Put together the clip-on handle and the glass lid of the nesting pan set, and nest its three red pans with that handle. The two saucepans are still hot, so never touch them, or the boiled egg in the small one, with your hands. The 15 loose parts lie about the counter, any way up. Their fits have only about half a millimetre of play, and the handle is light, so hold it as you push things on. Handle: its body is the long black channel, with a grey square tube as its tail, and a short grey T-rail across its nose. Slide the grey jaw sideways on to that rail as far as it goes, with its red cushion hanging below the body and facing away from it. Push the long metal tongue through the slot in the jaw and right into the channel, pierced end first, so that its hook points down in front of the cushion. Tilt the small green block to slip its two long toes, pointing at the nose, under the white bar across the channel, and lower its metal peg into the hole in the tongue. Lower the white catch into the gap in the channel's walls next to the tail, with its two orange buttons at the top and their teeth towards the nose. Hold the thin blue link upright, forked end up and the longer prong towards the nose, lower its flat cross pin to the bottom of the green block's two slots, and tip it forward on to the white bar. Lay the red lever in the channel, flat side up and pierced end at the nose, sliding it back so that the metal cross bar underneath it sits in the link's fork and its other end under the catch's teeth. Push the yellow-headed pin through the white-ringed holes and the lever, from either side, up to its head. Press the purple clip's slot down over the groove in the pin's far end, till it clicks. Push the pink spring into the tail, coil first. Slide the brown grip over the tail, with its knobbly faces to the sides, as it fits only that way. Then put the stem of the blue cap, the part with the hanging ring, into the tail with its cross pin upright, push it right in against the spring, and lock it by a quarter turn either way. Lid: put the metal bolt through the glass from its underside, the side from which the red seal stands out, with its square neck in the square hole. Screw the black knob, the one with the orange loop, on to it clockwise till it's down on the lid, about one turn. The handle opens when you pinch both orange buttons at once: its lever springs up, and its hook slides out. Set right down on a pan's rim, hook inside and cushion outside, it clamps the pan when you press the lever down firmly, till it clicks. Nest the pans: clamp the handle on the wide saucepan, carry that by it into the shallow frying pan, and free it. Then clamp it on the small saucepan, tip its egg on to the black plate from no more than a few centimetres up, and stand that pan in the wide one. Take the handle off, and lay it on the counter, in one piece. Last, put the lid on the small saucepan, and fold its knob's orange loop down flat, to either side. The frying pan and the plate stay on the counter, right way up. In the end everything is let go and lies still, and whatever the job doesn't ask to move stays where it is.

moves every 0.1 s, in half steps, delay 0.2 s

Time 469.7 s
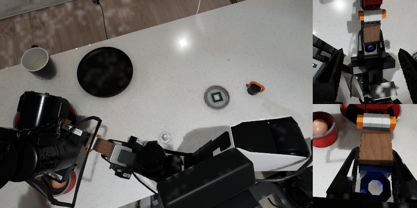C572 R466650267413536535536498593036 L459625263508598517537481591068

R496496500499500506490
R494490499500500509490
R493492501500500509490
R494494499500500509490
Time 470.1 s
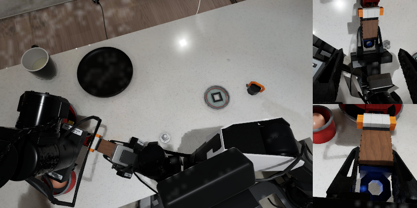C572 R466654267413536534536498593036 L459625263508598517536481591068

R494492499500500509490
R494490499500500509490
R493488501499500508490
R493482501499500508490
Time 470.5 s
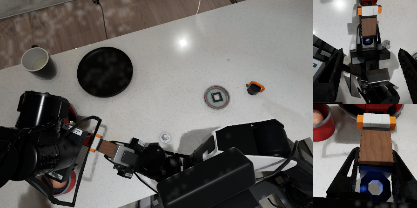C572 R466658267413536535536498593036 L459625263508598517536481591068

R493478501500500509490
R494474499500500509490
R494474499500500509490
R494474499500500509490
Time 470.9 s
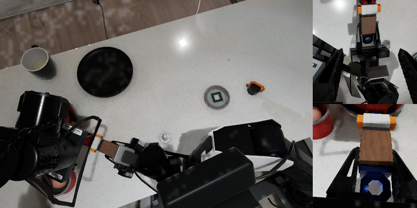C572 R466659268414536534536498593036 L459625263508598517536481591068

R492472499500500509490
R494476499499500506490
R495482498
R495488498
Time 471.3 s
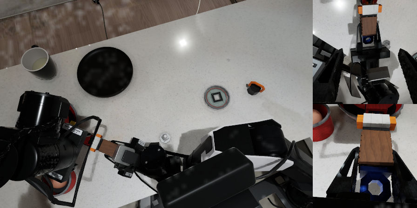C572 R466657268413535535537499593036 L459625263508598517536481591068

R497496497
hold
hold
hold
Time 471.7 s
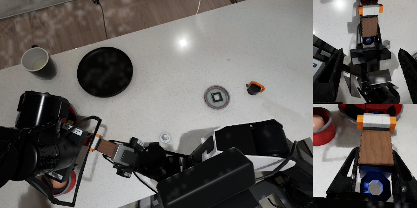C572 R465656268412534535536499593036 L459625263508598517536481591068

R500514500
R500528500
R500540500 L497518507496500500500
R504548502 L492536512491500500500
R505538504 L490548517488500501500
R503528508498502495490 L490548517487500501500
